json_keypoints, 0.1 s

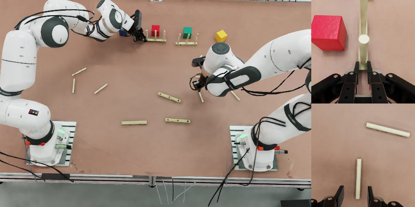R 259 -259 78, 0 0 -100, 28 -96 0, 40. L 631 65 17, -1 -62 -78, -100 1 0, 17. Camera -315 0 1169, 40 -1 -91, 2 -100 2
{"right": {"points": [258.8, -258.9, 197.8, 250.9, -230.3, 77.8, 267.6, -287.6, 77.9]}, "left": {"points": [631.9, 140.2, 110.6, 612.5, 65.4, 17.0, 649.4, 65.1, 16.8]}}

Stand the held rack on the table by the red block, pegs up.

{"right": {"points": [258.8, -258.9, 197.8, 250.8, -230.3, 77.8, 267.6, -287.7, 77.9]}, "left": {"points": [632.2, 141.6, 109.6, 620.9, 66.4, 16.1, 641.2, 66.3, 16.0]}}
